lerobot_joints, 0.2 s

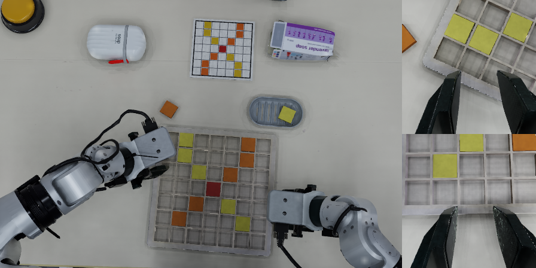R joints 2 -56 15 -41 2 39 60, 159 -111 26, 6 58 -81, 100 -10 0, 34. L joints -55 68 -62 -21 -52 43 -23, 251 91 34, 17 -51 -84, -94 -34 2, 34. Camera 141 3 864, 18 2 -98, -1 -100 -2
{"right_j1.pos": 1.8, "right_j2.pos": -56.3, "right_j3.pos": 15.5, "right_j4.pos": -40.8, "right_j5.pos": 2.5, "right_j6.pos": 39.4, "right_j7.pos": 59.6, "right_grip.pos": 42, "left_j1.pos": -54.9, "left_j2.pos": 68.2, "left_j3.pos": -62.3, "left_j4.pos": -20.9, "left_j5.pos": -52.2, "left_j6.pos": 43.2, "left_j7.pos": -22.6, "left_grip.pos": 41}

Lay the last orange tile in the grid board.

{"right_j1.pos": 1.8, "right_j2.pos": -56.2, "right_j3.pos": 15.5, "right_j4.pos": -40.7, "right_j5.pos": 2.5, "right_j6.pos": 39.3, "right_j7.pos": 59.6, "right_grip.pos": 41, "left_j1.pos": -60.5, "left_j2.pos": 52.1, "left_j3.pos": -53.2, "left_j4.pos": -4.5, "left_j5.pos": -71.8, "left_j6.pos": 63.8, "left_j7.pos": 1.7, "left_grip.pos": 41}
